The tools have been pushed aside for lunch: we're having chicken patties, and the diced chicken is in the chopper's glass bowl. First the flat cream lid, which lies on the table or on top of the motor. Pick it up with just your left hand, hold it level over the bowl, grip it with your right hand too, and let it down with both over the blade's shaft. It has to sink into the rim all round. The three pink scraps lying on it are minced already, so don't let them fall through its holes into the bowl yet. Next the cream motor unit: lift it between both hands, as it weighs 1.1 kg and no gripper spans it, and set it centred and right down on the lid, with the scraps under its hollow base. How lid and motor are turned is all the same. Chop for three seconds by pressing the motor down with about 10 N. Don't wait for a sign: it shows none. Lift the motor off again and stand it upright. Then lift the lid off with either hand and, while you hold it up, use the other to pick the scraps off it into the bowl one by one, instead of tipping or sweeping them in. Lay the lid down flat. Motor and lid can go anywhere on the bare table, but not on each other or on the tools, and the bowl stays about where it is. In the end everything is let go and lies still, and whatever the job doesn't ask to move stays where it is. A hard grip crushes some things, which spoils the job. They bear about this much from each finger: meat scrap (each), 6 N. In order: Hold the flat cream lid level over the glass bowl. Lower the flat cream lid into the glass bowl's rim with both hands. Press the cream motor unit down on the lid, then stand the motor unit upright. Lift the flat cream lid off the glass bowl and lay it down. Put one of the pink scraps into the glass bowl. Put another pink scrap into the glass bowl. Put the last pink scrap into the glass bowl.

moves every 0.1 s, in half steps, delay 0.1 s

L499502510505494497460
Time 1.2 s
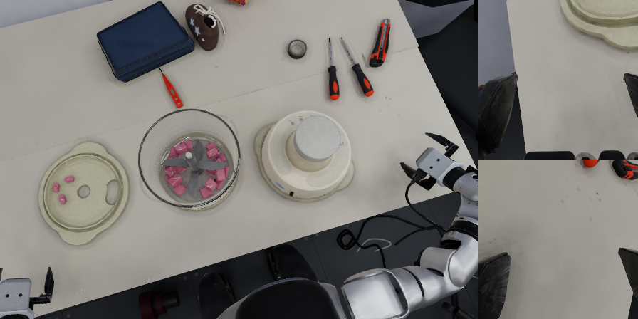C576 R611694309467562572549446569084e597659243 L389688240474556578591541500084e445659196

L501504519510488495460
L501504534517480491460
L500500544522474488472
L497500551525470486485
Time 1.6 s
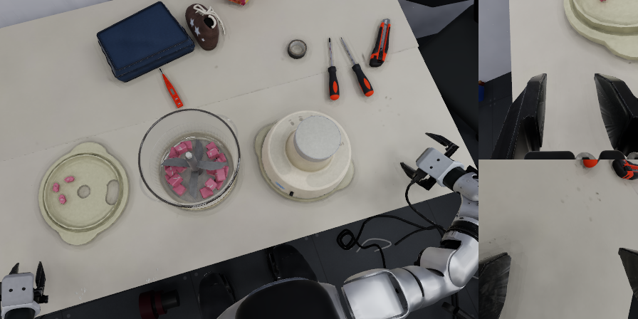C576 R611694309467562572549446569084e597659243 L390690243470553579592537510032e447662195

L499502552523470484500
L499504554520470481500
L501506554517470478500
L501510559513470477500
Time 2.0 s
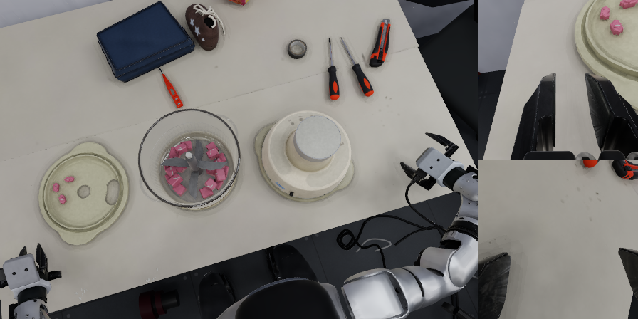C576 R611694309467562572549446569084e597659243 L389691253460546579591525532023e449667197

L503514559509472476500
L503510538505482483500
L504510530501486484500
L503508532500488485500
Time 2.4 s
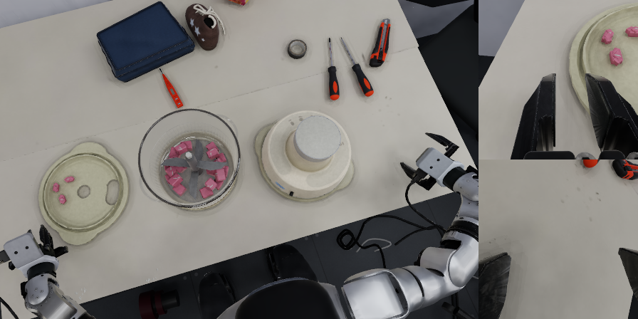C576 R611694309467562572549446569084e597659243 L389693261453547575587512547023e448669203

L505508539501488484500
L504510530500490487500
L503510518499494489500
L504508516498496491500
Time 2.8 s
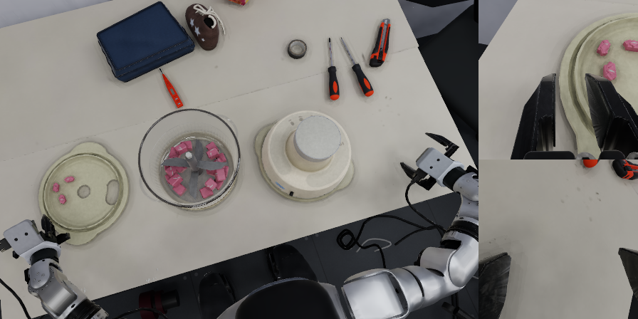C576 R611694309467562572549446569084e597659243 L389694267452551572585505553023e448669208

L503504518500496494500
L503502520500496494500
L503502520500496494500
L503504520500496492500
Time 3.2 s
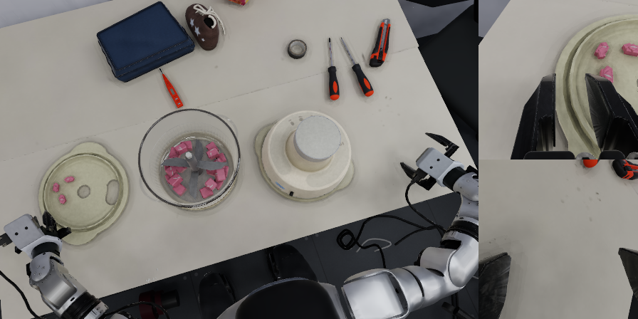C576 R611694309467562572549446569084e597659243 L389695269452553570583502556023e447669211

L501502517500496494500
L503502511
L504500507
L505498506
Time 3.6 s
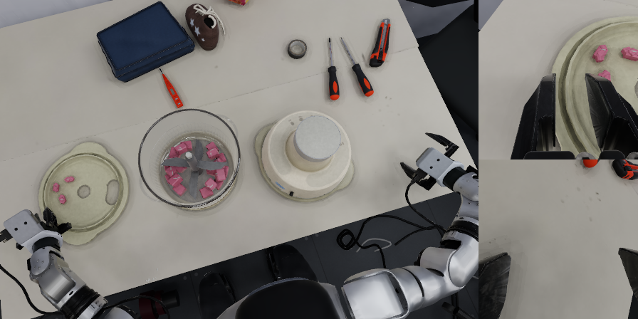C576 R611694309467562572549446569084e597659243 L389695271452555568582499558023e447668214

L504496507
L503494509
L503494509
L502494507
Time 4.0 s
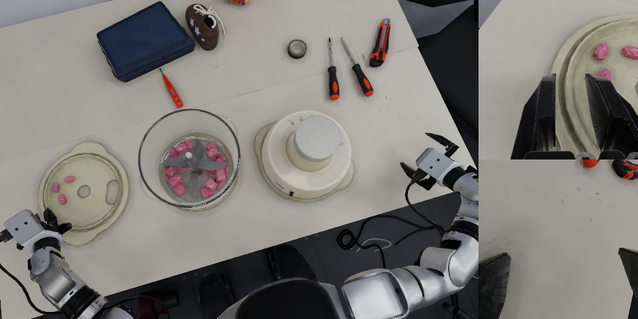C576 R611694309467562572549446569084e597659243 L389696271452556568582499558023e447668214

L501496504
hold
hold
hold
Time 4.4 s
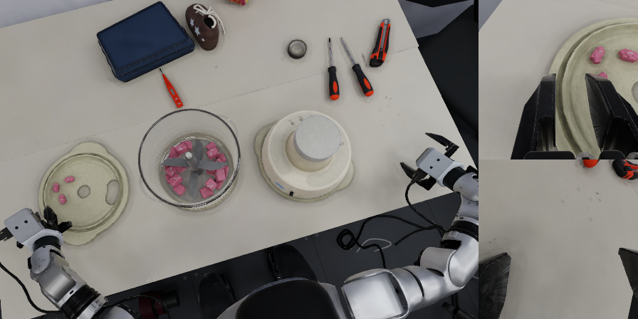C576 R611694309467562572549446569084e597659243 L389695272453555569582499557023e447668214

hold
L498514501
L493526502
L491540502
L490548499
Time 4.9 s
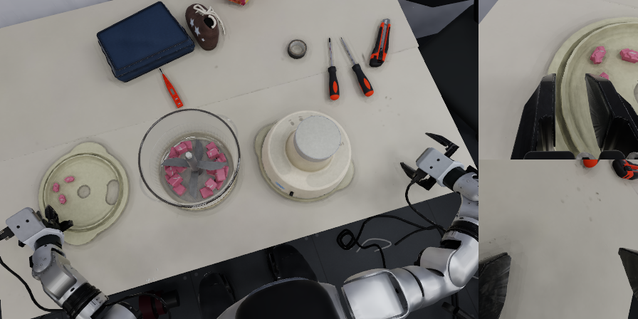C576 R611694309467562572549446569084e597659243 L389697272453555569582498558023e447668216

L494544498
L495536496
L499520496
L499510498
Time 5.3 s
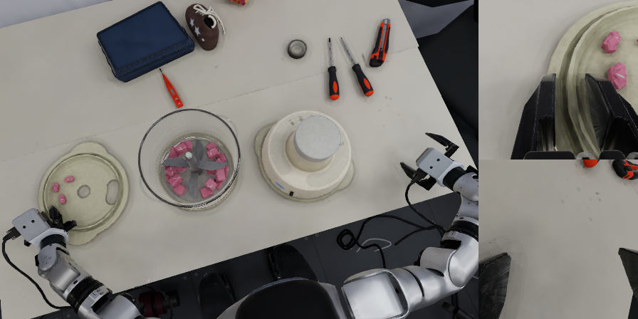C576 R611694309468562572549446569084e597659243 L388703273452554569581498558023e448669219

L502508499
L503508497
L503508497
L503508497
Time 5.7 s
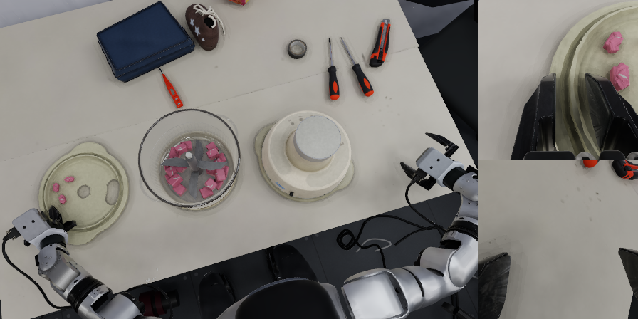C576 R611694309468562572549446569084e597659243 L387704273452554569582498558022e448669219

L502508499498498499477
L503508497498498499477
L503506497499500498491
L502506499499500498495
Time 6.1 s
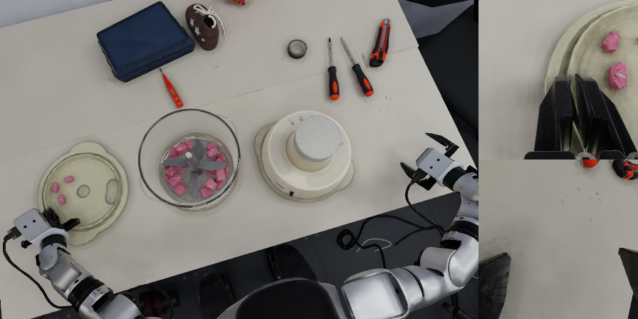C576 R611694309468562572549446569084e597659243 L388704273452554569582499558006e448669219

L501506496499498498495
L501504496499498498495
R482486511502500509460 L505494497
R467474521503498518460 L508484500
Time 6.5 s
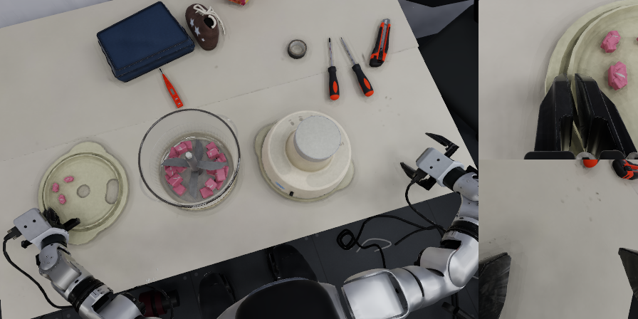C576 R610694310467562572549447569077e597659243 L388704273452554569582499558006e448669219

R441454537506498531460 L512464501500502500495
R428444547506498537472 L511444505502504501495
R416434552507496542485 L507414511505512504495
R414432552508496544495 L500388515509516505495
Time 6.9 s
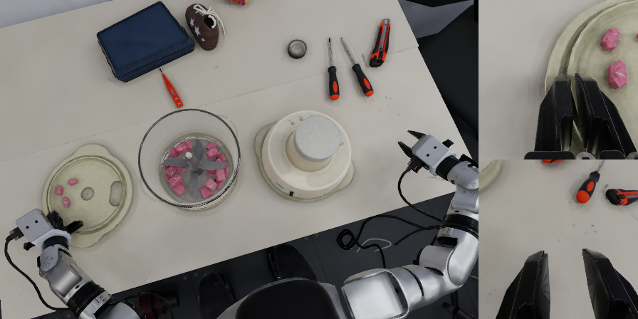C576 R601687316457554573557453568026e597660244 L391702271455559567582499557006e447669215

R414436550505496545500 L496370513510522507495
R414438550505496545500 L500372513509526505495
R416438550504496543500 L502372513509528505495
R414438550504496543500 L506376514508530502495
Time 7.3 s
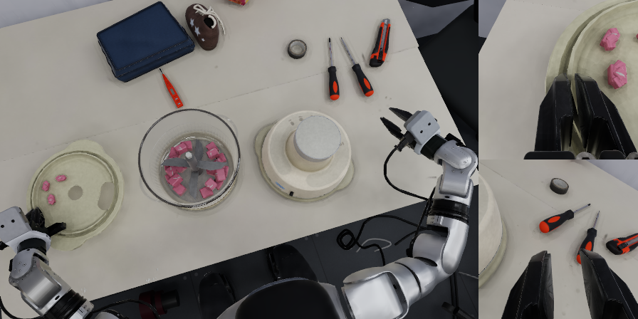C576 R586676326444537574566466567023e594661249 L390683272463558572589499546006e443661213

R414438545505494541500 L520398516506528502495
R411440540503492538500 L534414520504528501495
R414448523500488527500 L548438527503526503495
R416456509497484516500 L557446533507526504495
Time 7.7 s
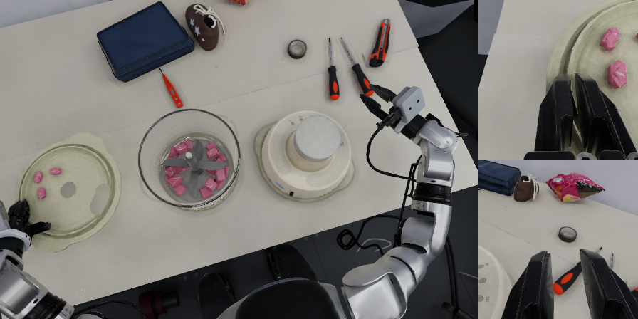C576 R572665334435520573570481568023e590662256 L394669274476558578595498531006e441651214

R419460499497482510500 L558454536507524504495
R417462492496480505500 L556454535509522505495
R417462484496478501500 L557454533508520507495
R414462481496476499500 L559456534508520507495
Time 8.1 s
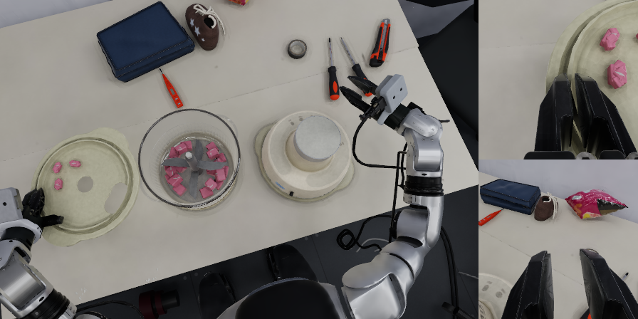C576 R558659335427519566564486575023e588661260 L405665279487559580598497518006e441650214

R437470486498482499500 L542462527507516504495
R437472486498482499500 L542464529509514505495
R432468484496482499500 L546468528507516504495
R420460481496478499500 L557464533509518505495
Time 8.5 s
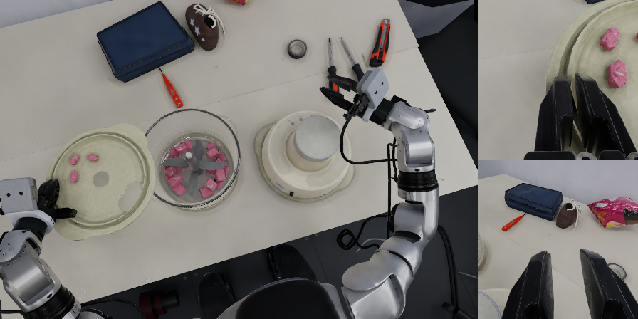C576 R547655333420521557555488582023e586659264 L413662284494559581600497509006e441650215

R442472485498484499500 L542468527507514504495
R440478484497484497500 L544476528508512502495
R430476483495484496500 L548476529508512502495
R414472479495482496500 L559476534510514503495
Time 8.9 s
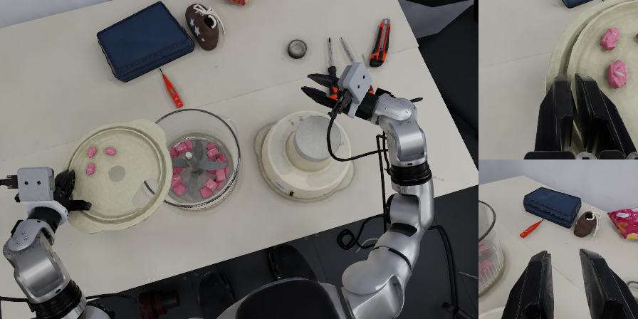C576 R536650331416524548547489588023e583656268 L421661288500559581600497502006e441651218

R440486484495488496500 L541474525509510505495
R438498484493492494500 L541476525509510505495
R428500483492494491500 L548474529509512505495
R413500478491494489500 L561476535510516503495
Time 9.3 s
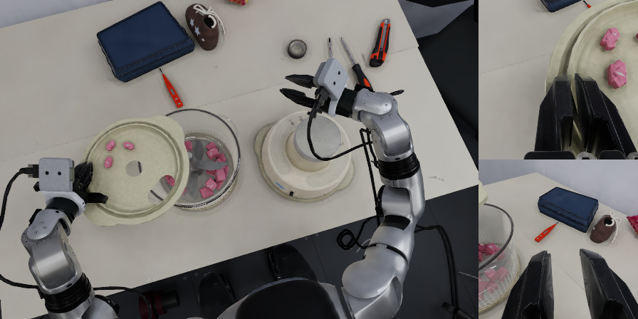C576 R525649328414529542541491591023e579654272 L430661292505558581600497495006e442652221

R440500484492496491500 L540476526508510502495
R441506482493498489500 L538478526508510502495
R430508483491500489500 L546476528510510503495
R414508479489500486500 L559478534510514503495
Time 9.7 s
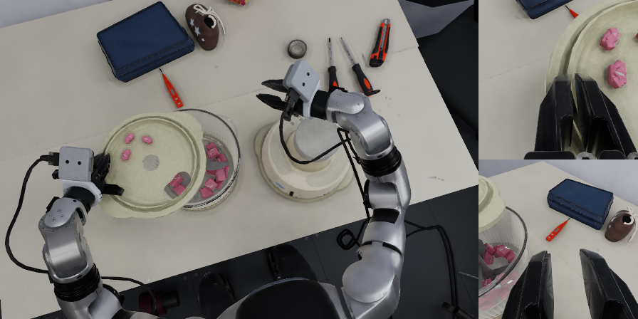C576 R513650326416537539540495591023e572653276 L438661297511558580599497489006e443653225

R438506484493500489500 L543476525510510503495
R442510485491502487500 L537478523508510502495
R437508486493502488500 L537480523508510502495
R432506484493500488500 L540480526510510501495
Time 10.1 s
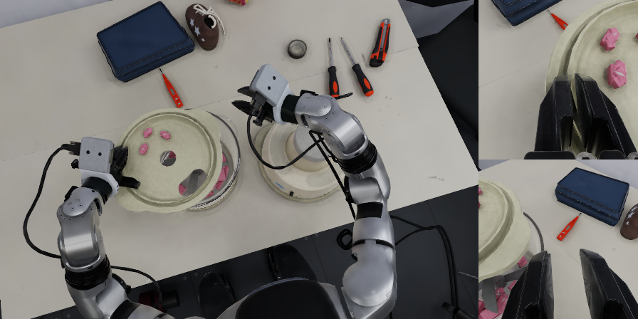C576 R502653323419545537541497591023e563651279 L446661300516559579598497482006e445655230

R447506490495502490500 L533480522510508501495
R464502494496502493500 L522476519510506501495e500488506
R470498495498500493500 L516476515510504503495e498486501
R472494496500500494500 L514478515510504501495
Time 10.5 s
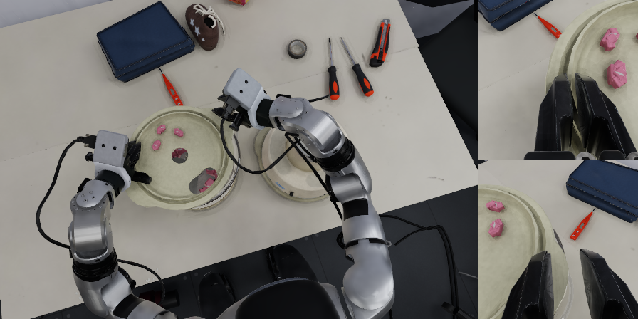C576 R493655321422551535541501591023e554650281 L452662303519559578598498478006e446655232

R470494495 L513476514511504499495
R474494495502500494500 L509474513513502500495
R476490495 L509474513513502500495
R476490495 L509474513513502500495
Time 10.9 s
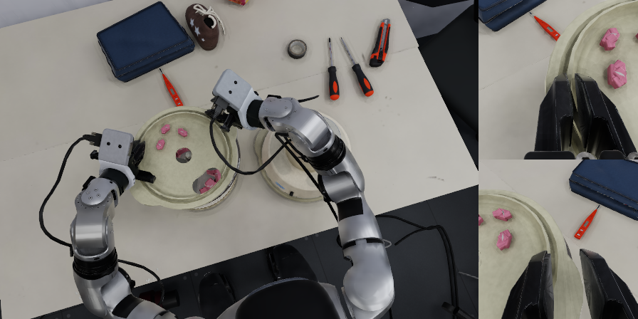C576 R490656320423555534541501591023e551649281 L453663303520560578597498477006e446655233

R476492495503500497500 L509474513513502500495
R476490495 L507474512513502500495
R483488495 L505472512511502499495e496490499
R488486497e497484503 L502472509510502501495e495488496
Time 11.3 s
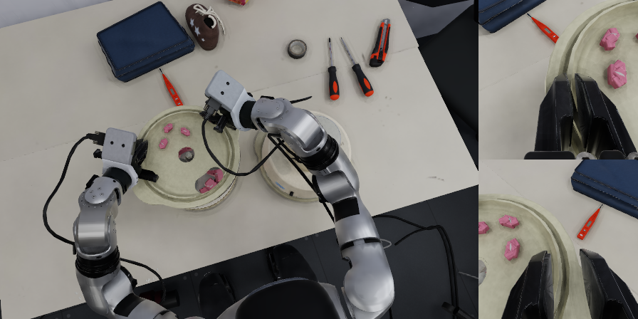C576 R487657320424556534542502591023e548648281 L455663304520559578597498476006e446655233

R488484497e499484502 L502474509511502499495
R486484492502494501500 L501472511513502500495
R485484494504494501500 L499470510513500500495
R489484495 L498476506508500500495
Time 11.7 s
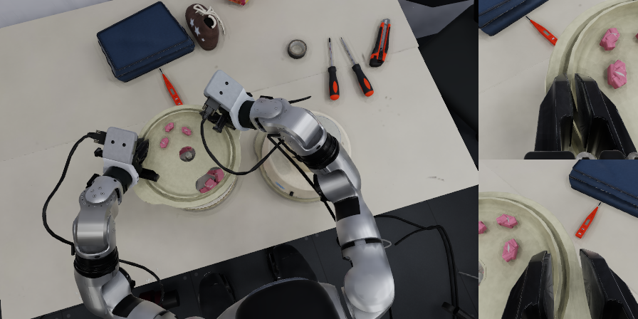C576 R487657320425557534542501591023e549647281 L455663305521558578597498475006e446654233

R492488498 L497482503506500500495
R494492498 L499490502
R496494499 L499496502
hold
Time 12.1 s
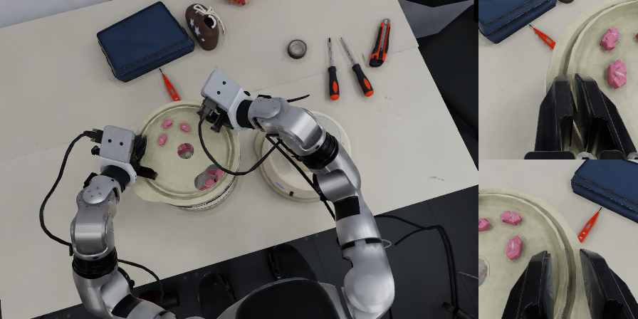C576 R486655320425556534541500591023e548646281 L455660305521556580597499475006e446654233

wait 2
R498510501
R495520503500498500500 L502502499498500499495
R497518503
R501522504
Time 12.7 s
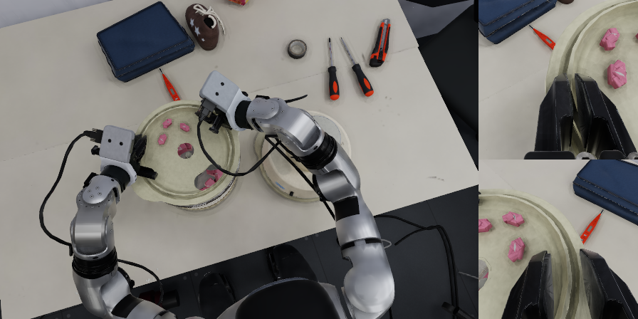C576 R485656320424555534540499592023e548646281 L455660305521556580597499475006e446654233

R501524504 L502504499
R501526504498500499500 L502504499
R499524504 L502502499498500499495
R501518502 L502504499e495492496
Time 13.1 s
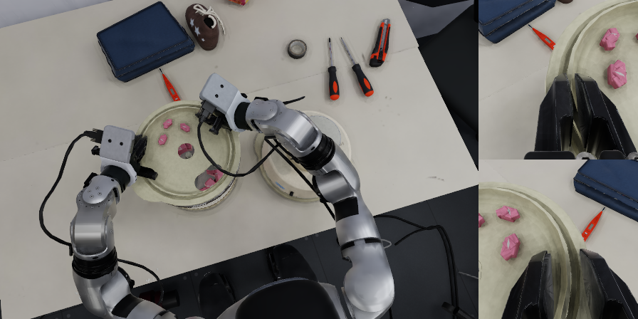C576 R485659320424556533539499592023e548648281 L455660305521556580597498475006e446654233

R501518502 L502504499e495490494
R501518502499500498500
R501516502
R501514502
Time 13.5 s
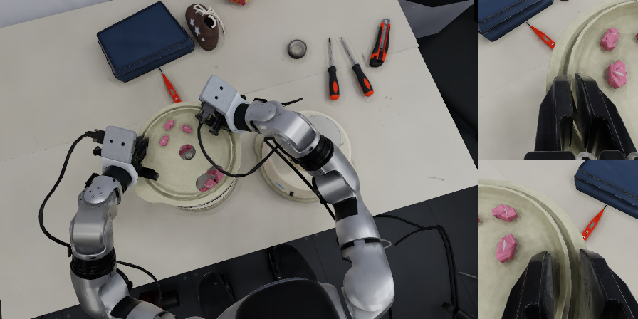C576 R485661320424556533539499592023e549649280 L455661305522557580597498475006e445653232

R504510501
R504510501498500499477
R504510501498500499477
R504508501498500499491
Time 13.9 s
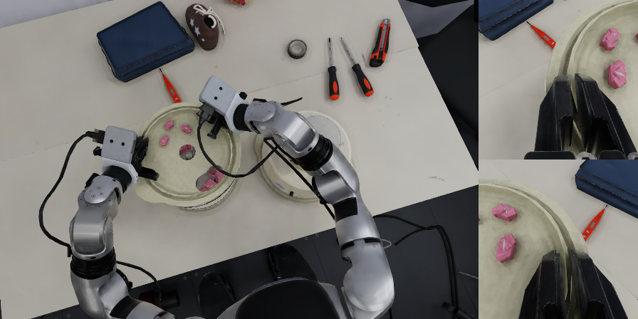C576 R484662320424556532538499592008e548649280 L455661305522557579597498475006e445653232

R504506501501502498495
R504506501501502498495
R504504501500500500495 L499496502
L499496502
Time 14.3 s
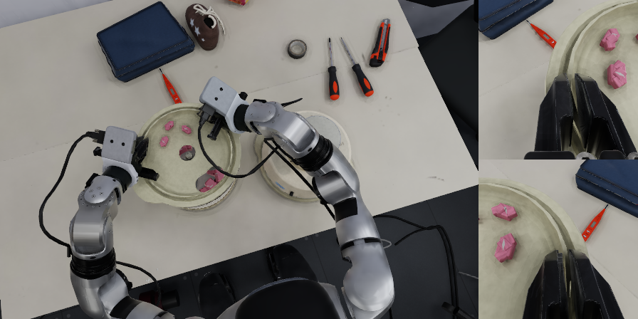C576 R484662320423556532538499592007e549649280 L455661305522557579597498475006e445653232

L498496501
R502502501
R502502501
hold
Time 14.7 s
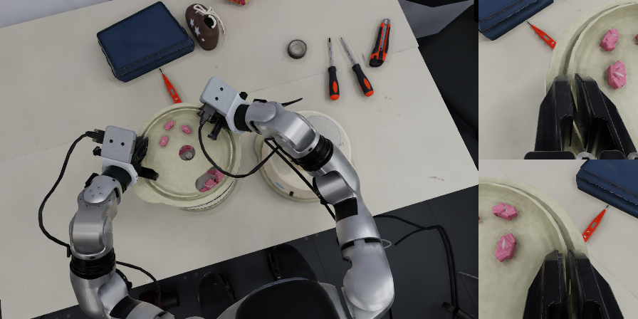C576 R484662320423555532538500593007e549650280 L455661305522557579597498475006e445653232

hold
R502506501 L500504500
R501510502 L500510500
R499516504 L502518501501500498495
R499520504 L502524501
R499522504 L502526501
R499518504 L502520501
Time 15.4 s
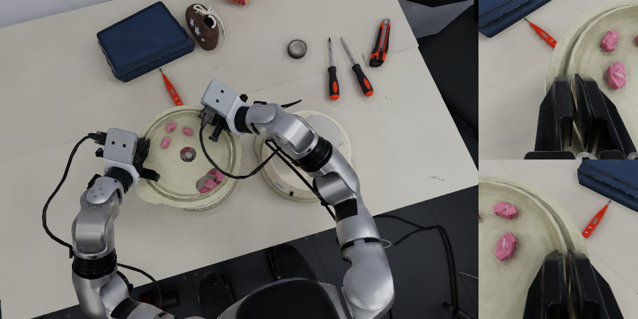C576 R485666320423556531538500593007e549651280 L455664305522557579597497475006e445654231

R497510503 L502514501
R497510503 L502514501
R499512504 L502516501
R499512502 L502518499
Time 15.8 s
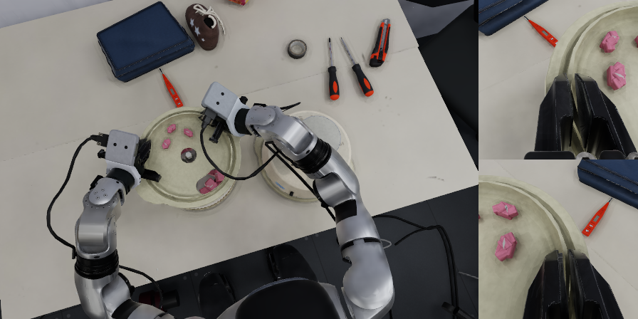C576 R485668320423556531538500593007e550653279 L455666305522556580597496475006e445656230

R499512502 L502518499
R498512501 L502518499
R497508503 L502514499
R498508501 L503512497
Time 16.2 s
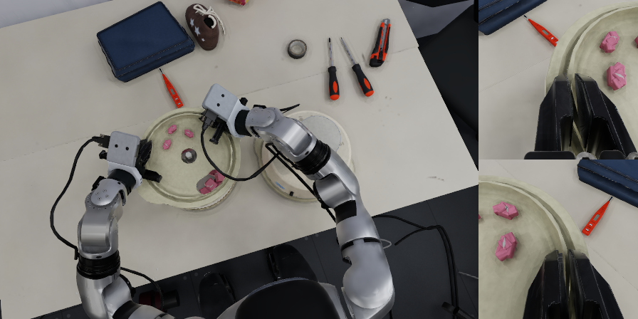C576 R485669321423555532538500593007e550654279 L455668305522555580597497475006e445657230

R500508500 L503512497
R500508500 L503512497
R500508500 L503512497
R500508500 L503512497
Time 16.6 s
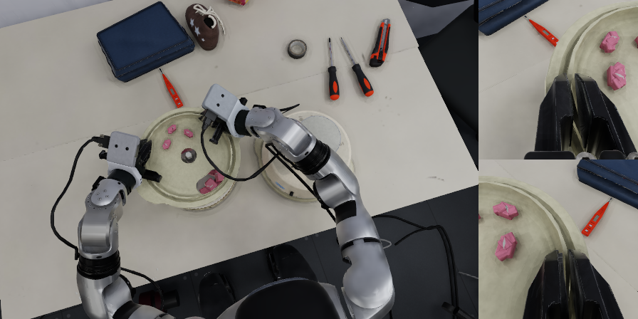C576 R484670321423555532538499593007e550654279 L455668305522555580597497475006e445657229

R500508500 L503510497
R500506500 L503508497
R500506500 L503508497
R500506500 L503506497
R500506500 L503506497
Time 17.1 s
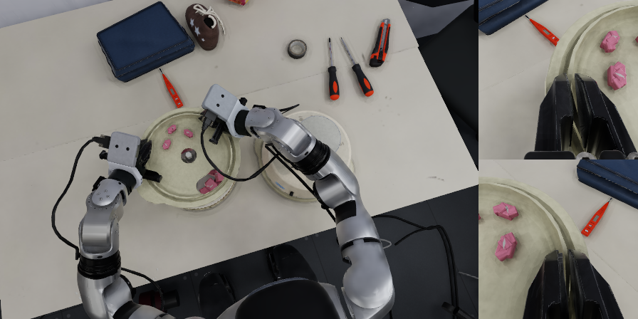C576 R484670321423555532538499593007e550654279 L455668305522555581597498476006e445658229

R500506500 L502506499
R500506500 L502506499
R500506500 L501504498
R501506498 L502504499
R501506498 L501504498
R500506500
R500506500
R501506498
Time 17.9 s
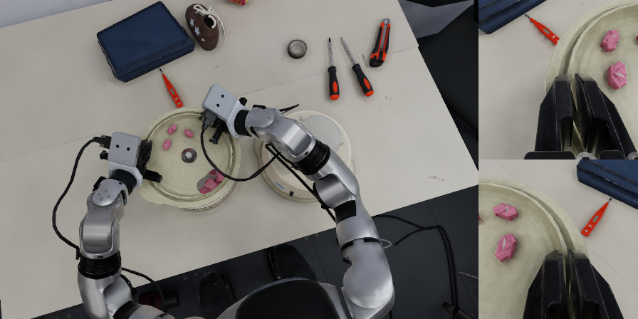C576 R484670321423555532538499593007e550654279 L455669305521556580597498476006e445658230

R501502498499500498514 L500500500499500498514
R501498498499500498509 L498498499499500498509
R501498498499500498505 L498496501500500500505
L494496500
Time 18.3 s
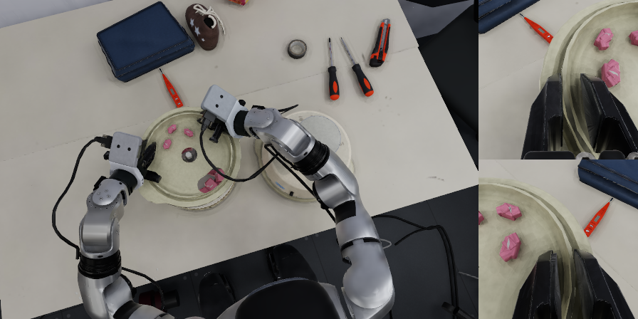C576 R484670320423555532537499593015e550654279 L456669305524556579596496474015e445658230

R501490502 L494486500
R501482502 L494476500
R504470501 L498464501
R504458499 L503450505506502502500
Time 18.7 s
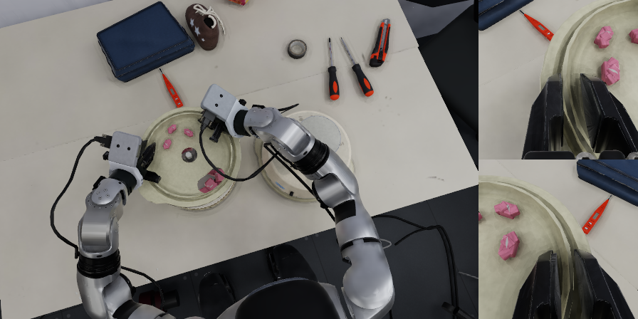C576 R485670321425557532538499592015e550653279 L456668305524558578596495474015e445657230

R520450497501494511500 L525454507508512500540
R531444493504490520500 L543464511508520500540
R548450485505484526540 L561478512511526499540
R556456479506482531540 L571482515513530500535
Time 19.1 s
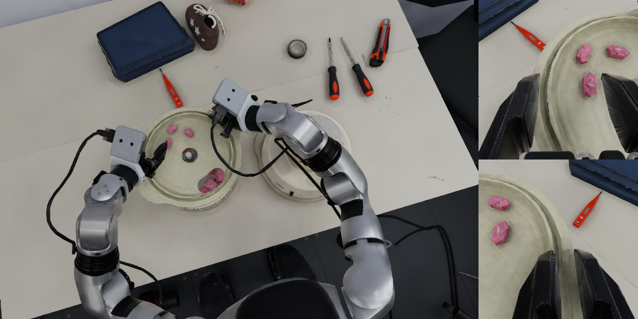C576 R492667322424557532539500592022e555652280 L461663305530557577594495466054e446654233

R546456480506482529540 L559482513512526501522
R546452478508480529536 L557482513512524501508
R554454480510480530524 L559484513512526501500
R557458483510484528509 L559484513513524500500
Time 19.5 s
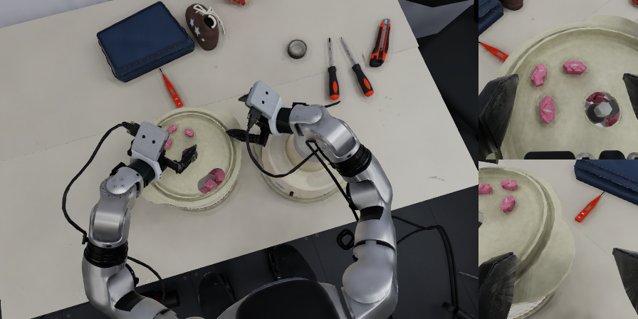C576 R504666319416548526532505595078e567656276 L473663307544554572587494450082e447654236

R556454481515486527500 L559484513513524500500
R560450480517488526500 L559486511513526500500
R559452482518488522500 L555484510512524501500
R559450482523490521500 L554486508510524501500
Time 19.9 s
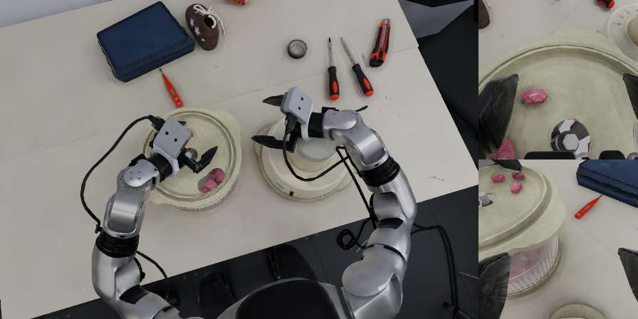C576 R516665317411538524527504596083e579659270 L484663308557551565577495436082e450655239

R566450482525494520500 L558488507511526499500
R562452481526496518500 L554490508511526499500
R562450481526496518500 L556488508511526499500
R567454478526496518500 L560488507511528499500
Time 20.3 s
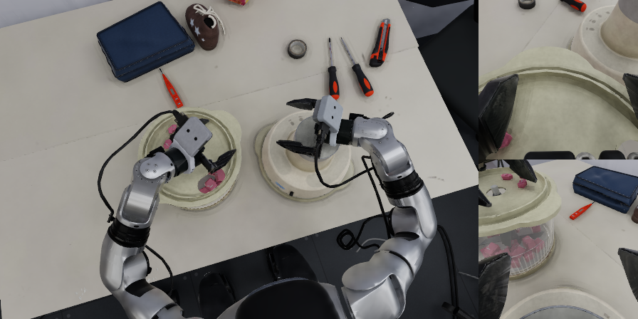C576 R529663314408530526526498596083e587660262 L495664308567549555565495424082e453655243

R564454481524498518500 L555488506511524499500
R563460479519500520500 L555492504511524499500
R568468476514504523500 L560492503509528498500
R562472481512504522500 L553490503509524498500
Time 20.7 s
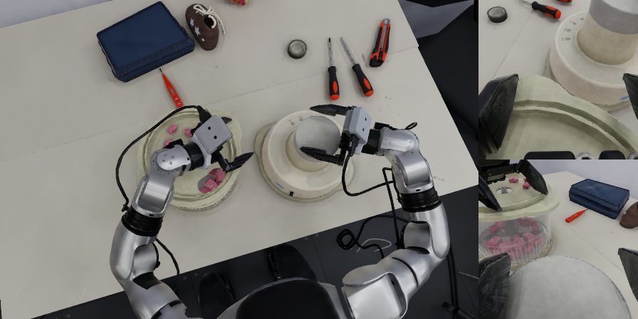C576 R541662311406521529528494596083e592661253 L506665307577547544552495415082e457656247

R561478478510506524500 L554492501509526498500
R563490477505508526500 L561494497509528498500
R552492478504506522500 L552492499509524498500
R537496486508504517500 L544494498509522498500
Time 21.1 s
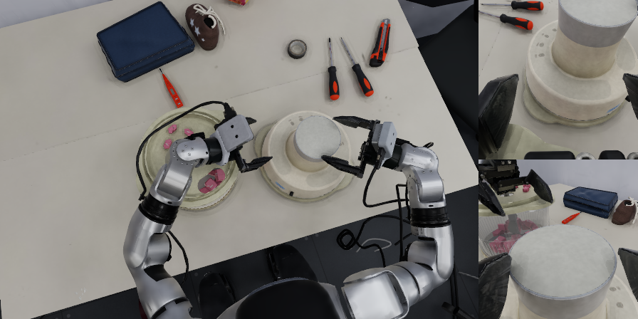C576 R551664306406510534534499594083e594665245 L516666306584545530536495407082e462655251

R528506490507502512500 L542492500507522498500
R526514491505502510500 L544492498507520496500
R523512492507502506500 L533490501509516498500
R514502494507502504500 L520488504509510498500
